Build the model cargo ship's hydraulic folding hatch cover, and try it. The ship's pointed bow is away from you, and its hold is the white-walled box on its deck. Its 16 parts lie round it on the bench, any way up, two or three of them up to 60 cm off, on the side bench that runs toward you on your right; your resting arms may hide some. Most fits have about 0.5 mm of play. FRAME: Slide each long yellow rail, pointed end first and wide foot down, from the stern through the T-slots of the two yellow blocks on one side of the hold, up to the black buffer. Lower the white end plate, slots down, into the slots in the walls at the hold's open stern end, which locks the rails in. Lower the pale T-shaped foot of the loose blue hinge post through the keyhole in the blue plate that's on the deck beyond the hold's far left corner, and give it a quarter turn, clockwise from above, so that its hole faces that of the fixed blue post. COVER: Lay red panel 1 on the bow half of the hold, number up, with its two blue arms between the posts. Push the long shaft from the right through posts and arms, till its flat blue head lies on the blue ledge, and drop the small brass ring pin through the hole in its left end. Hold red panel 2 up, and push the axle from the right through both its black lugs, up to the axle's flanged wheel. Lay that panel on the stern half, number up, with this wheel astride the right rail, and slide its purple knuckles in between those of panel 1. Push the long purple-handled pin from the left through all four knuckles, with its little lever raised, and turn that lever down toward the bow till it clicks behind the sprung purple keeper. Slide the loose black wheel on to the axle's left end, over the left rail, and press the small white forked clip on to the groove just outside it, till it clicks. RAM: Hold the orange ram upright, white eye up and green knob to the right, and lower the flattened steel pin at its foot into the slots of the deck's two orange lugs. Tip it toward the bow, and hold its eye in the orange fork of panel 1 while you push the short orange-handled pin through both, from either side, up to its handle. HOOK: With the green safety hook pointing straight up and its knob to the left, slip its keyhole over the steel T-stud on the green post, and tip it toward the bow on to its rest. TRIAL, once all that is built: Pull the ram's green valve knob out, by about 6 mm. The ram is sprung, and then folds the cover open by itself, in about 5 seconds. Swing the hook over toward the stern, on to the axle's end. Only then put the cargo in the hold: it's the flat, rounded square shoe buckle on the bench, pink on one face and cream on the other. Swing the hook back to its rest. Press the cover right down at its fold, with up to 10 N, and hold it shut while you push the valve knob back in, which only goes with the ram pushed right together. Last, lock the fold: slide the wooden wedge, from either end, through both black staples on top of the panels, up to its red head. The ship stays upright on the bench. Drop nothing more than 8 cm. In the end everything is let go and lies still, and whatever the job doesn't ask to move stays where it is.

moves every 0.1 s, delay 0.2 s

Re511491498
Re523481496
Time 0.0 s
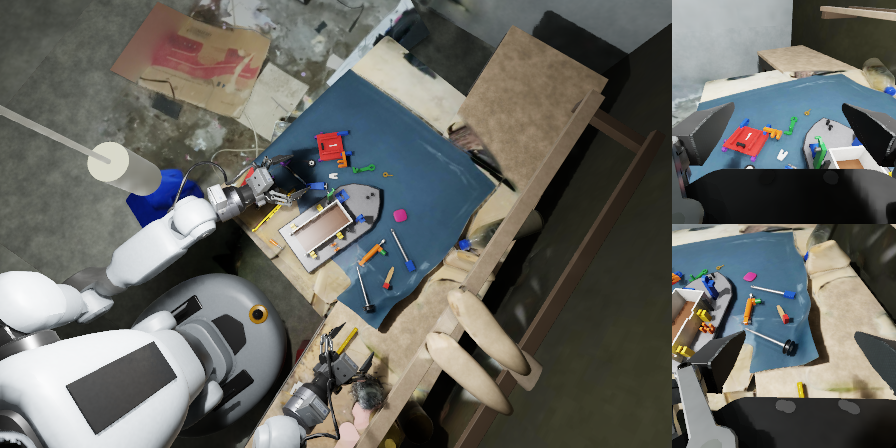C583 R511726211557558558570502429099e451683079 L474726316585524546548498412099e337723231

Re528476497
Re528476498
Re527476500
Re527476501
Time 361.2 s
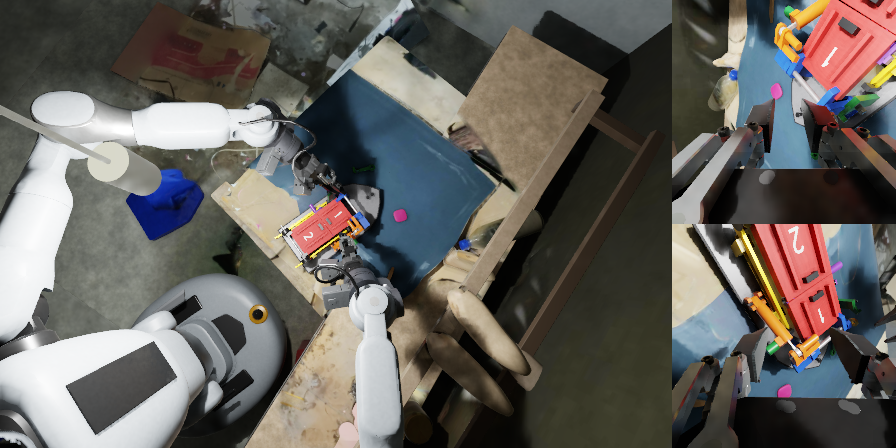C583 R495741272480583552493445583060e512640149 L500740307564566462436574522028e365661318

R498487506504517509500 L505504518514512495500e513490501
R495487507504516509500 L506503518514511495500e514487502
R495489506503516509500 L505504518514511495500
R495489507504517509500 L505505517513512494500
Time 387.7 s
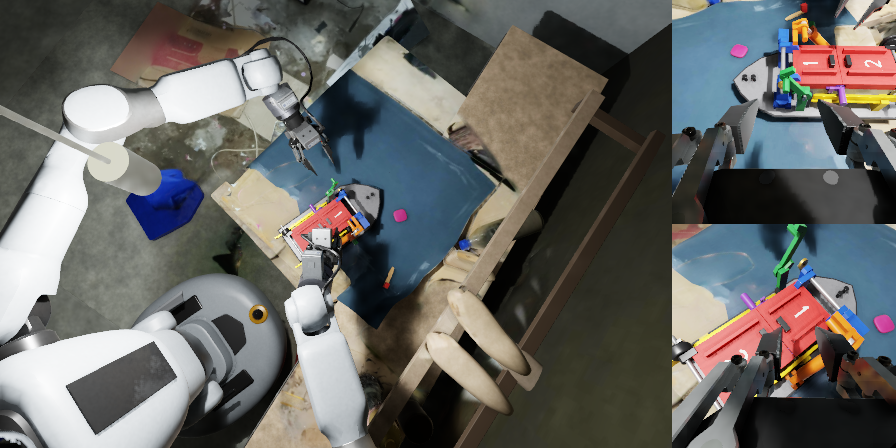C583 R492744280511577563599484502028e510655152 L485740321547565440420503440059e382654317

R521506488490485494500e505450519 L501500498
R522506489489485494500 L501500498
R521507488489485494500
R514504493494492496500e498472518
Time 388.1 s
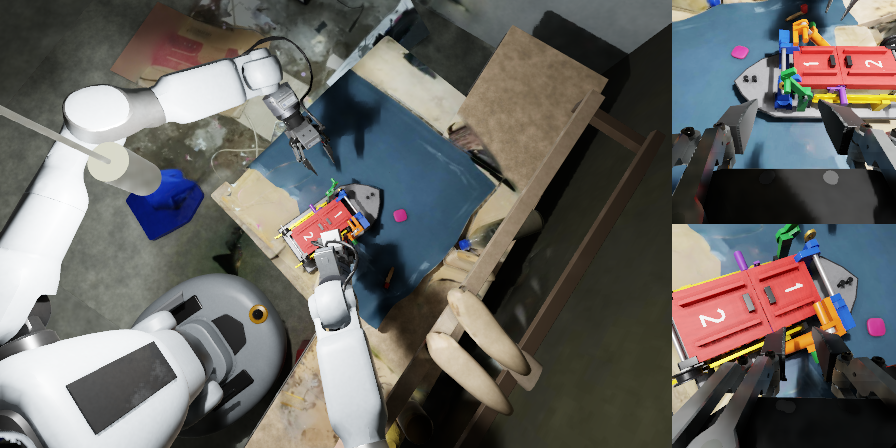C583 R499746276503585553594479527027e512639157 L486740321547565440420503440059e382654317

R512504495495493497500e496472520 Le502495500
R510506493493490497500 Le502494500
R513505494494491497500
R509503497496495498500 L502498501
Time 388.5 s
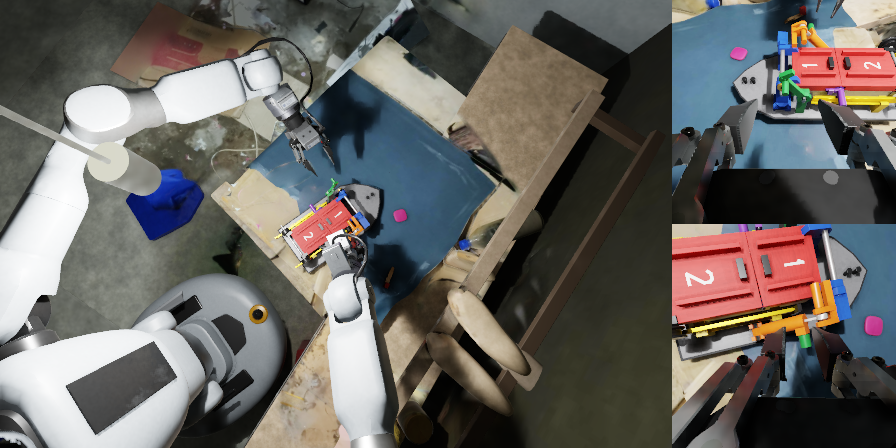C583 R503748273501590544588478543027e511629164 L485741321547564439420502440059e383653317

R506504498497496498500e494485516 L502498500
R504505498496494498500e493484520 L502499500
R506506497495493498500
R507506498496494498500
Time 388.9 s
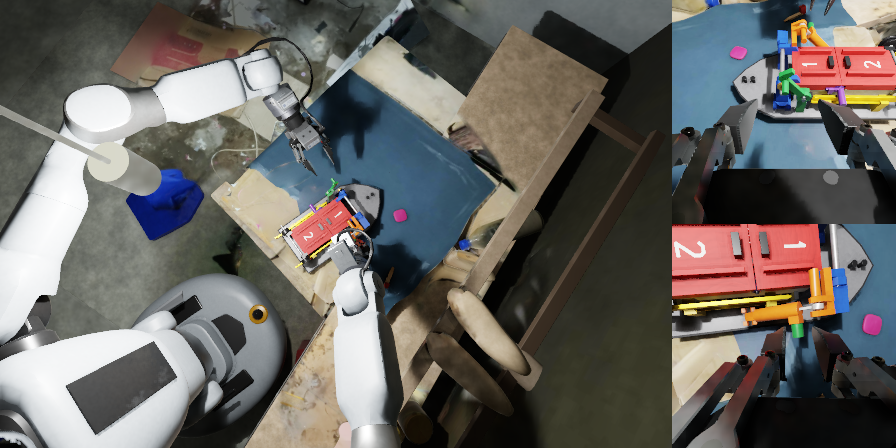C583 R506750272500592539583479551027e509625170 L485741321547564440420503440059e383653317

R506506498496494498500
R503504499498496499500
hold
Re498496504
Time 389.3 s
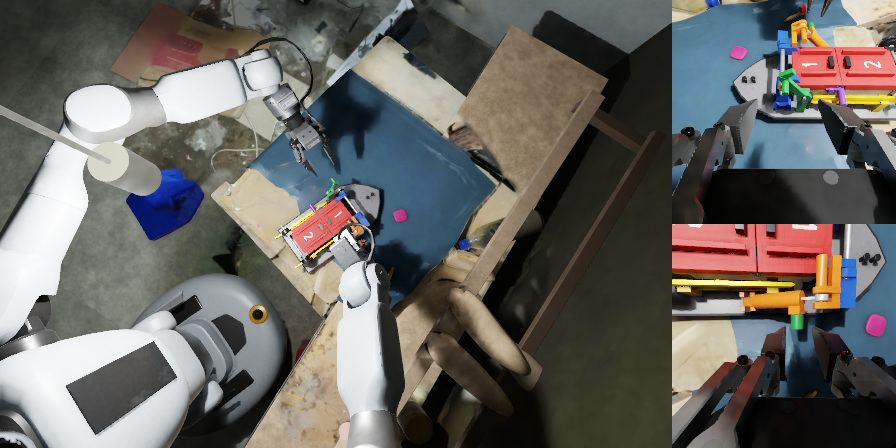C583 R508752271499594535579479558027e507623174 L485741321547564440420503440059e383653317

Re498496504
hold
hold
hold
